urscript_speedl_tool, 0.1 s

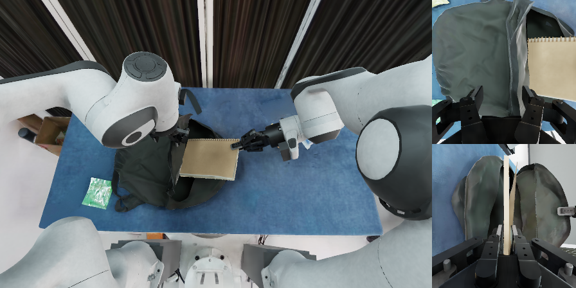R 86 731 284, -92 35 -18, -37 -93 7, 12. L -134 638 269, -7 100 1, 98 7 -18, 54. Camera 844, 2 93 37, 100 -2 0

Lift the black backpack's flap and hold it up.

speedl(in_tool([-0.038, 0.003, 0.121, 0.00, 0.00, 0.00]), a=5) # right
rq_move(254) # right
speedl(in_tool([0.000, 0.000, 0.000, 0.00, 0.00, 0.00]), a=5) # left
rq_move(94) # left
